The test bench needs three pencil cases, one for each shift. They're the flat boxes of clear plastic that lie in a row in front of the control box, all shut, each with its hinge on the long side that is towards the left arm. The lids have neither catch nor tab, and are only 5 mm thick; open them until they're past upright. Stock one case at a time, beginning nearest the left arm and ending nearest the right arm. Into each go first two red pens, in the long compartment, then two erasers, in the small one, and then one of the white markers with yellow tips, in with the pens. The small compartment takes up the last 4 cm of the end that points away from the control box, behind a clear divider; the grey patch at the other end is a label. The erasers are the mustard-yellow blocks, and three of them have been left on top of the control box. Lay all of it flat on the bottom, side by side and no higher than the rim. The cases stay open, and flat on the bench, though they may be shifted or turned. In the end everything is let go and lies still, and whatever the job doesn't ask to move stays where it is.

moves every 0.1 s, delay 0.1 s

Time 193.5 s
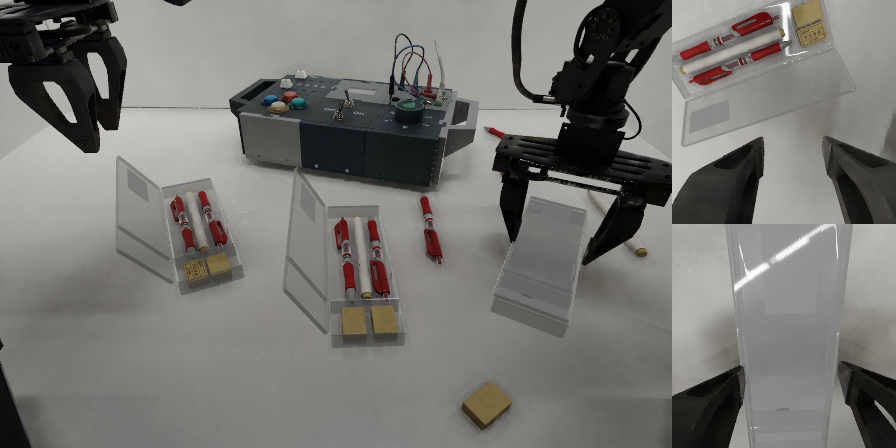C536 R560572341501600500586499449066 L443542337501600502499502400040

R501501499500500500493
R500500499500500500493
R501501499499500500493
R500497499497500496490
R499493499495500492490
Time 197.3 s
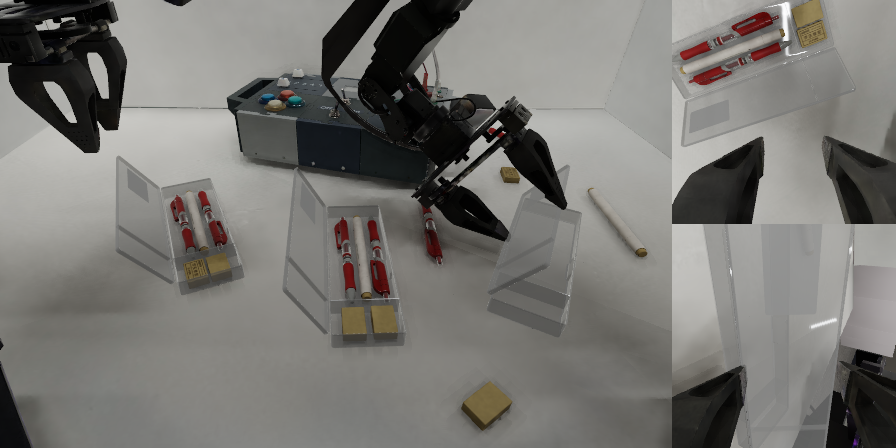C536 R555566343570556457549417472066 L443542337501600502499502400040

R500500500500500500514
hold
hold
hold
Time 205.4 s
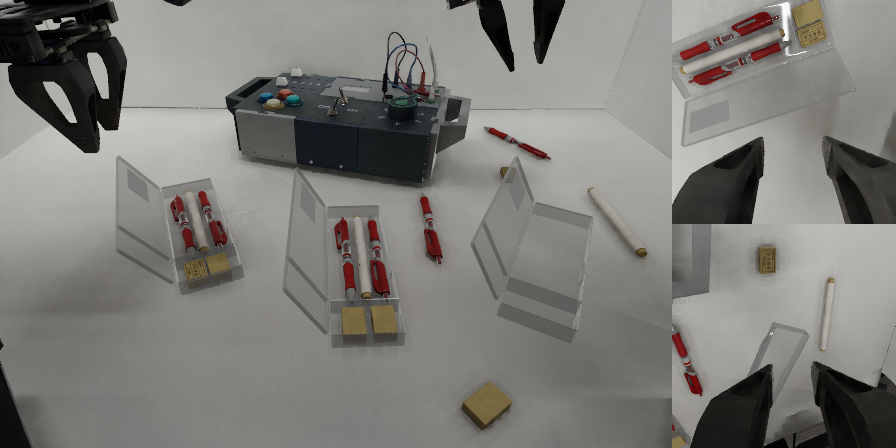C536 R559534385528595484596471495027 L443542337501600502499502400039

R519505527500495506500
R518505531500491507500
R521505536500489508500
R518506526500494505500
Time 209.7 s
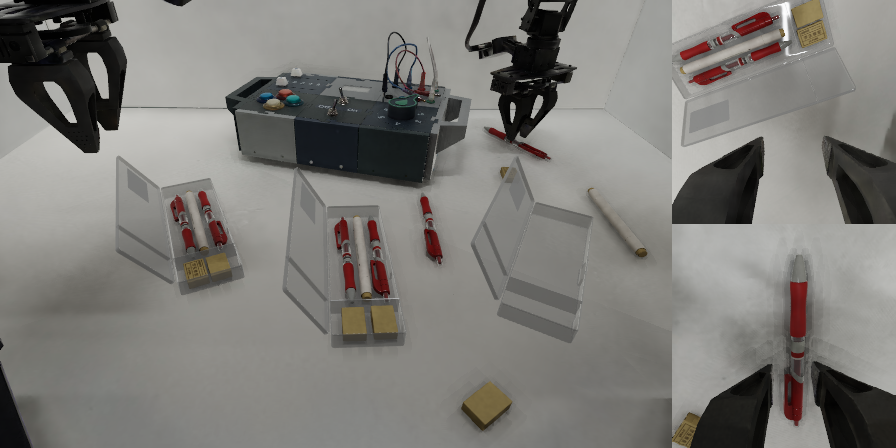C536 R576574418498600498588503547027 L443542337501600502499502400039

R502504506
R501504505
R501504505
R501502505
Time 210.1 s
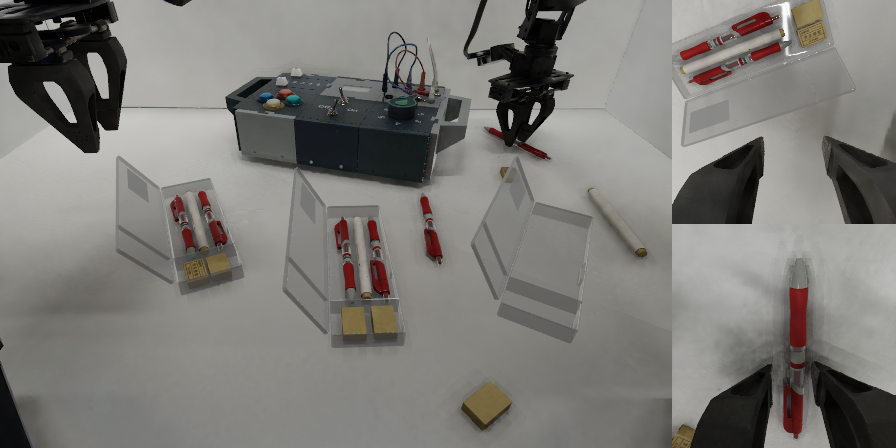C536 R576577419498600498588503547027 L443542337501600502499502400039

R501502504
R501501504
R501502503
R501502503
R501502503
R501502502
R501502502
R501502501
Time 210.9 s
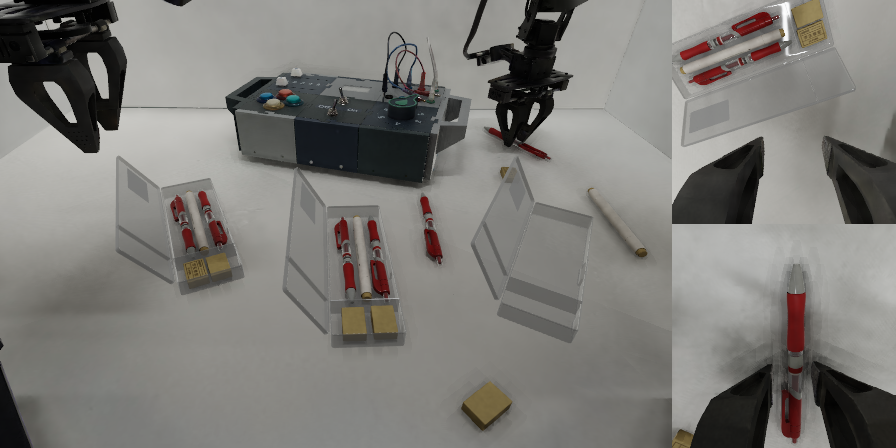C536 R576577420498600499588502547027 L443542337501600502499502400039

hold
hold
hold
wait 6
R501501500500500500472
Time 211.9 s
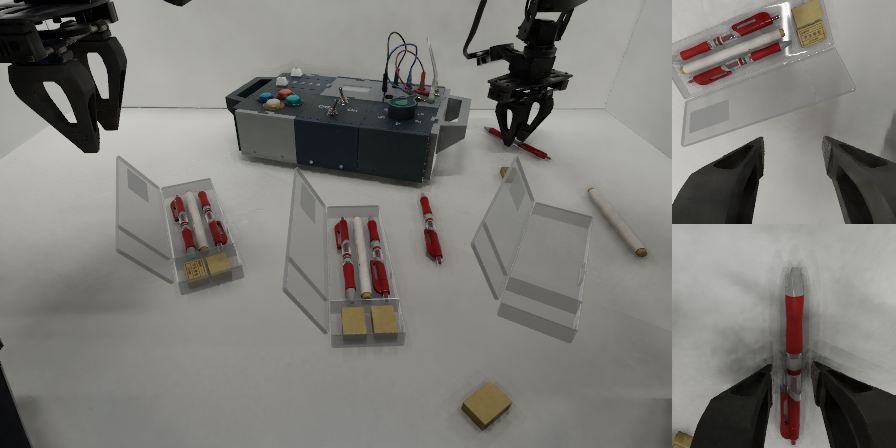C536 R576577420498600499588502547027 L443542337501600502499502400039

R501501500500500500472
R499502498499500501485
R498501498499499500490
R498501498499499500490
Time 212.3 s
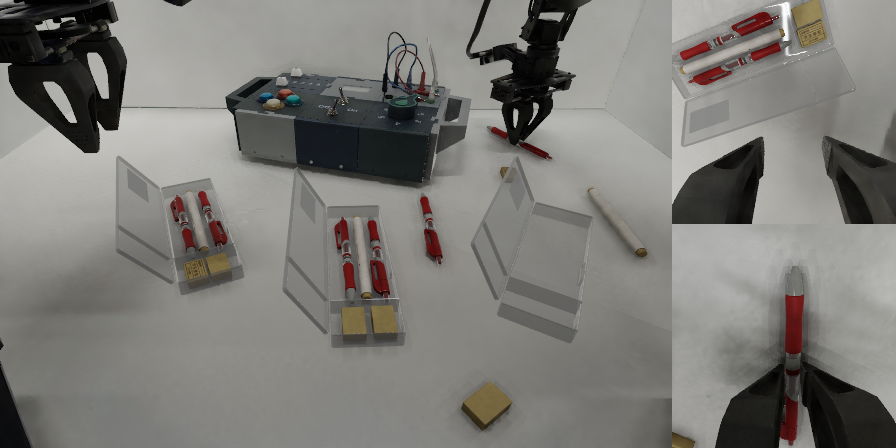C536 R577577420498600500588502547010 L443542337501600502499502400039

R498501498499500500490
R498491497
R499482496
R497468490500504500490
R495453487501509500490
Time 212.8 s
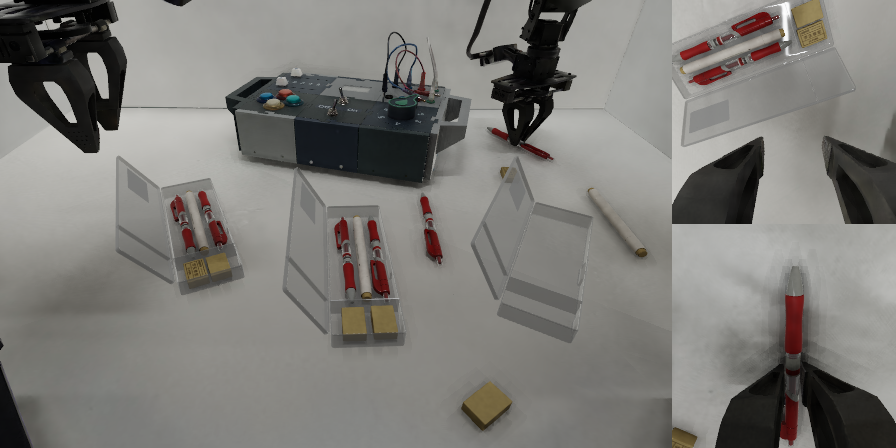C536 R577576418498600497589503546010 L443542337501600502499502400039

R490444476503514500490
R485445463503518500490
R483458459503516499490
R485469460503514499490
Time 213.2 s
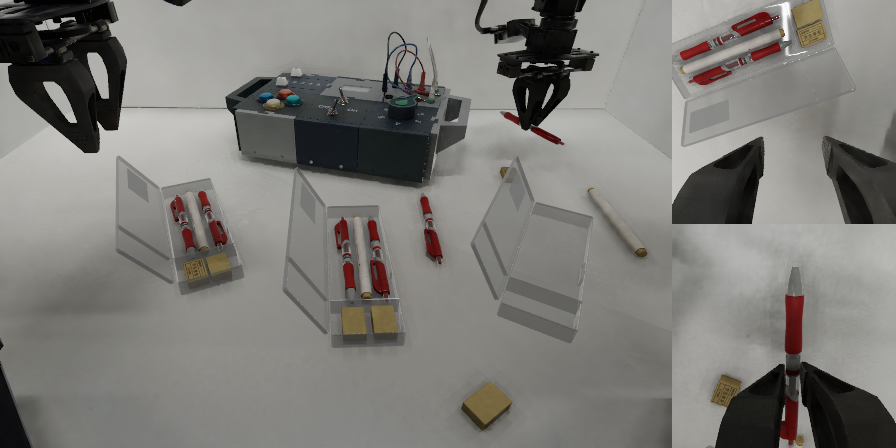C536 R575564408498600497596503529010 L443542337501600502499502400039

R486478462503512500490
R492483476503508500490
R493483476503508500490
R491483470503510499490
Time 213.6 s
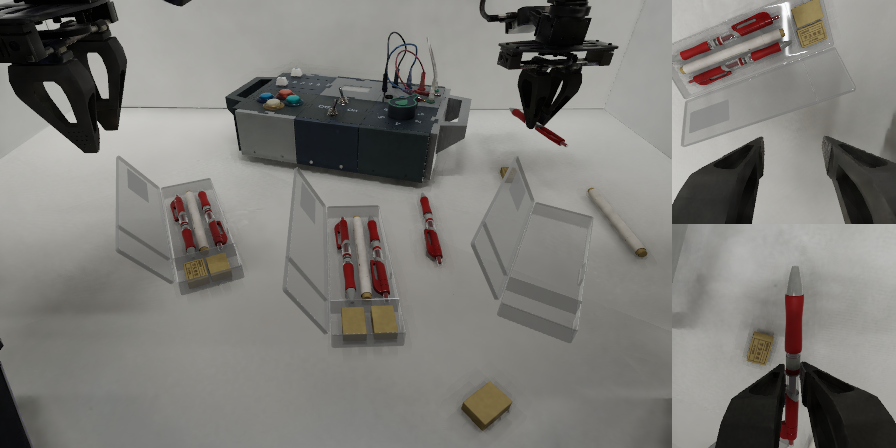C536 R572559395497600497599503515010 L443542337501600502499502400039

R488481465503512499490
R491485476503507500490
R491486475502507500490
R491487469502510500490
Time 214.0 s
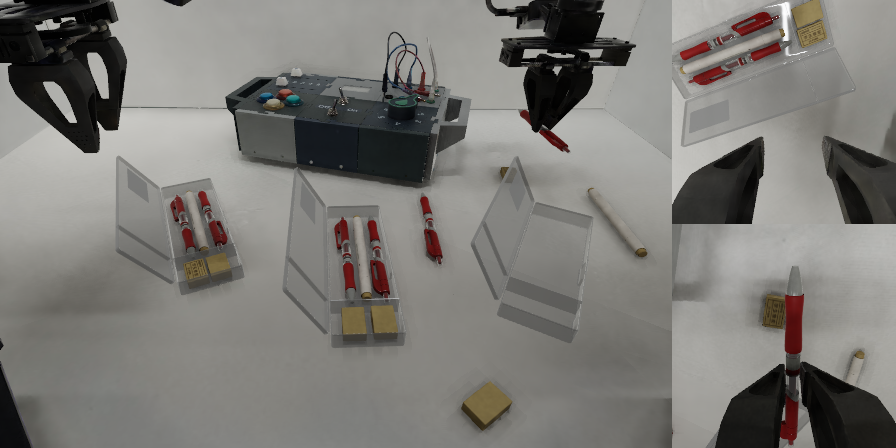C536 R569556385498600498600502503010 L443542337501600502499502400039

R489485463502512499490
R491488475502508499490
R491489474502508500490
R491489469501510500490
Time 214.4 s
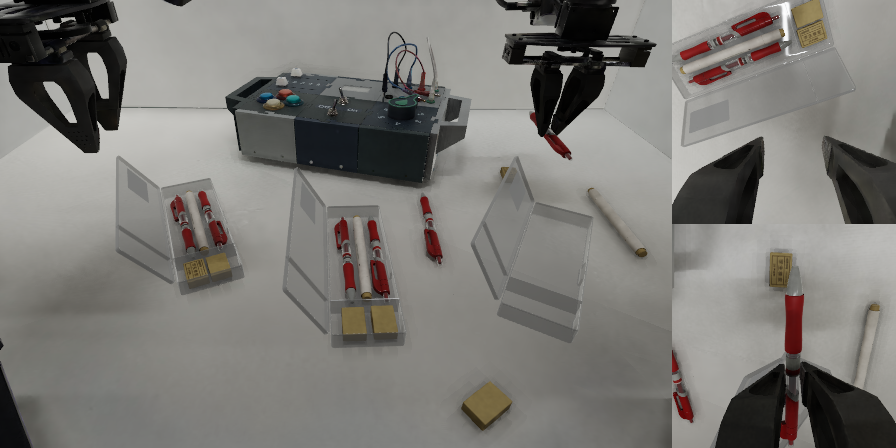C536 R566553375498600499599502490010 L443542337501600502499502400039

R489487463501511500490
R491490474501507500490
R492498473502508500490
R492504468501512500490
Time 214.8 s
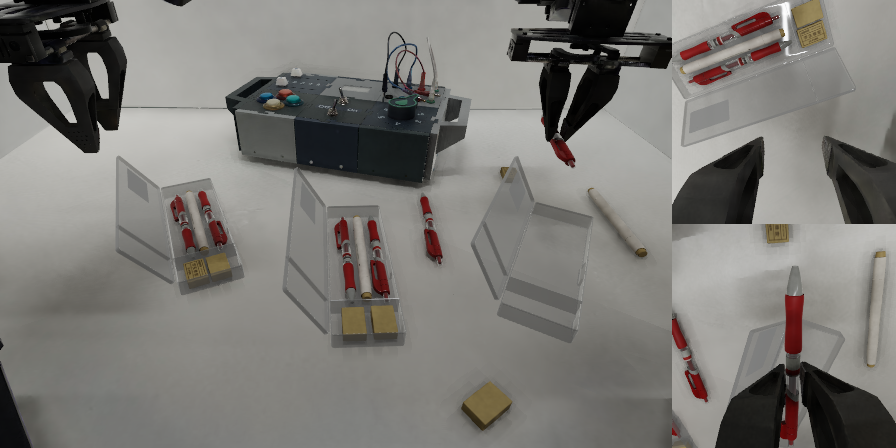C536 R564550364497600500598502478010 L443542337501600502499502400039

R490507463501513499490
R490517468501513499490
R492526473501512499490
R495530478501511500490
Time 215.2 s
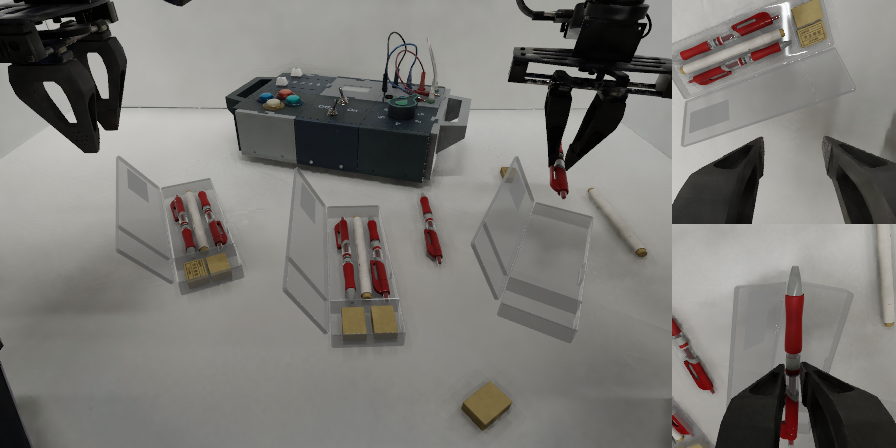C536 R561555353498600502592503462010 L443542337501600502499502400039

R497524483500508500490
R499523488499505499490
R500523492499504499490
R500523493499503499490
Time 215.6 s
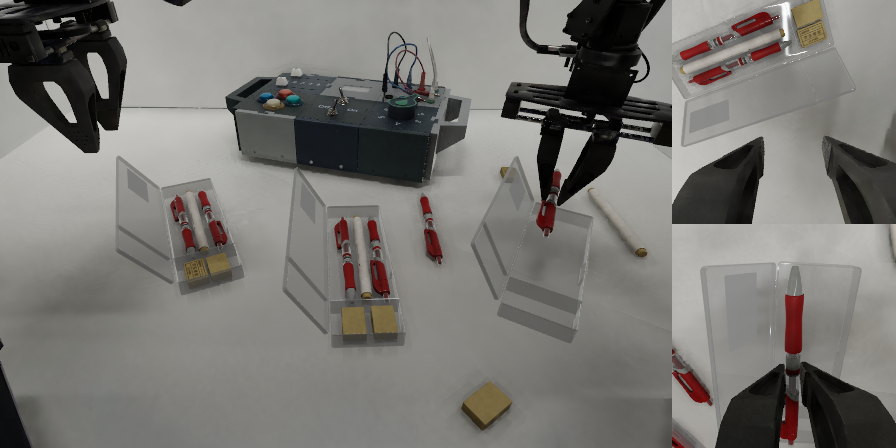C536 R561563350498600502589503454010 L443542337501600502499502400039

R500519494
R501516494499502499490
R501513494
R501512494
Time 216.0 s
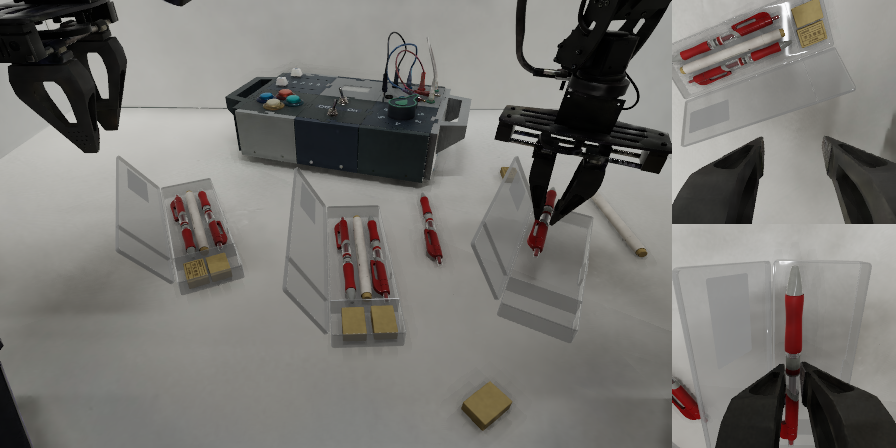C536 R561568349498600503587503451010 L443542337501600502499502400039

R500512494499501500490
R500511494
R500511494499502499490
R501508494
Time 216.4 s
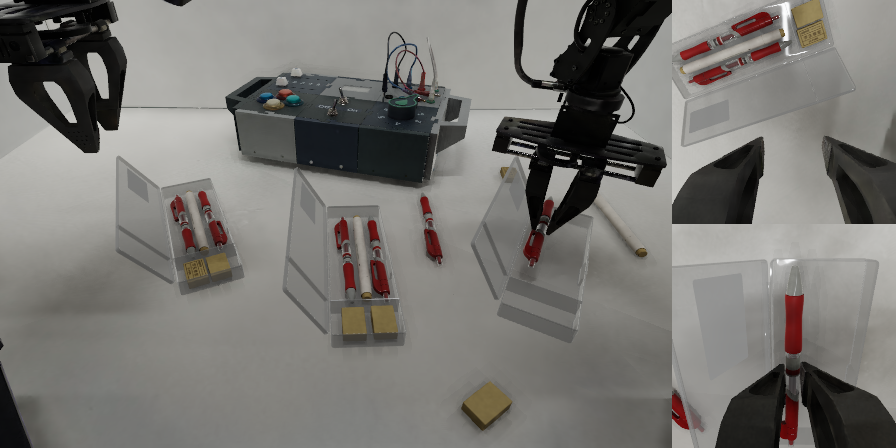C536 R561571349498600503587503450010 L443542337501600502499502400039

R501505495
R501503495
R501503495
R501502495
R501502495
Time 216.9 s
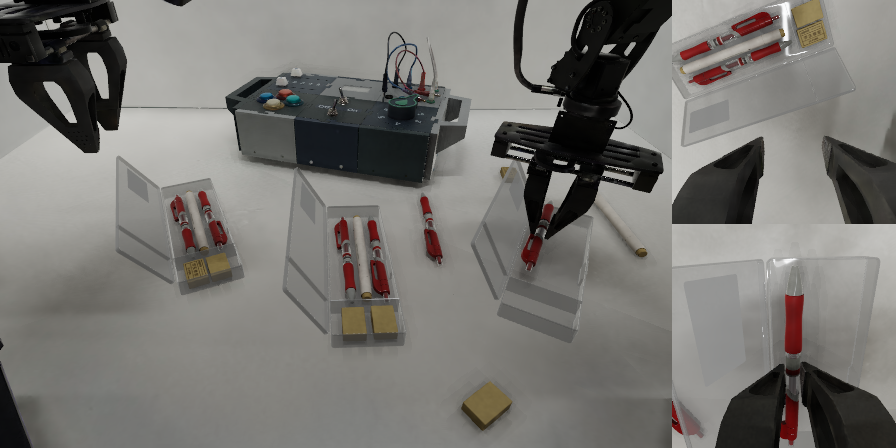C536 R561572349498600503586503449010 L443542337501600502499502400039

R501502497
R501501498
hold
hold
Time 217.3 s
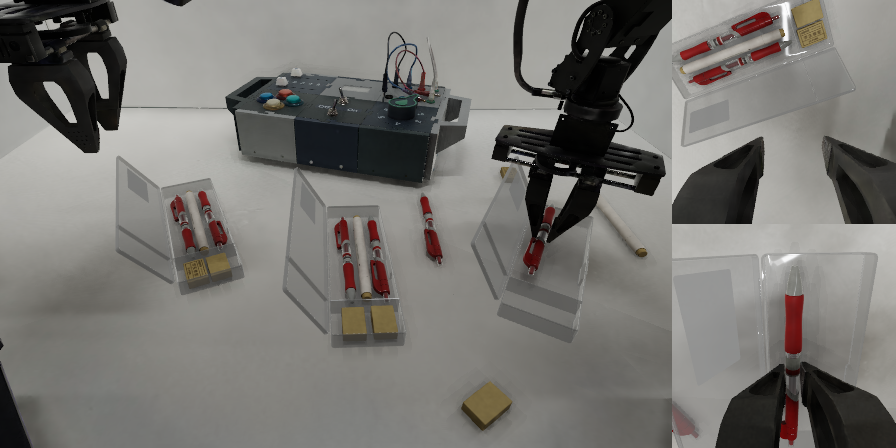C536 R561572348499600502586502449010 L443542337501600502499502400039

hold
hold
hold
R500500500500500501514
R500500500500500501507
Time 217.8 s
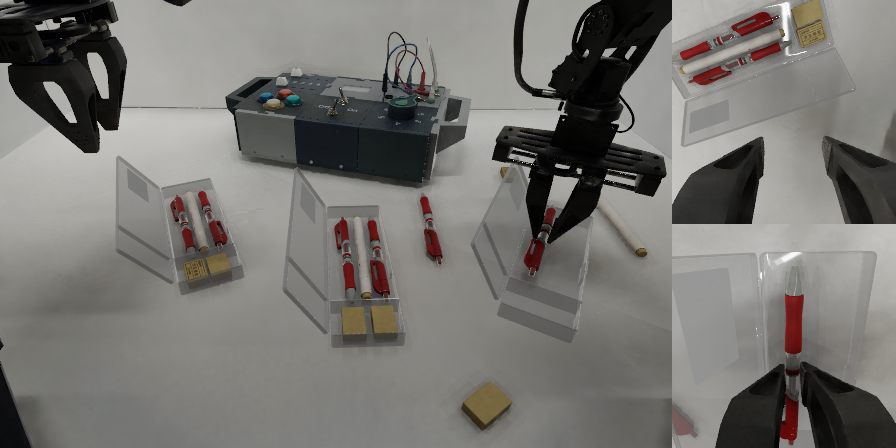C536 R561572347499600502586502449011 L443542337501600502499502400039

R500500500500500500505
hold
hold
hold
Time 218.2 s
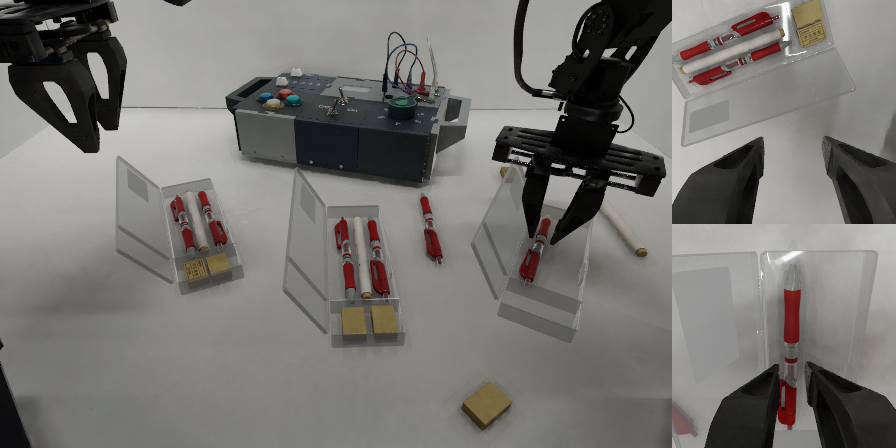C536 R561573347498600502586502449017 L443542337501600502499502400039

hold
R500488501
R500477500
R497459503503494500500
R494448506506489500500
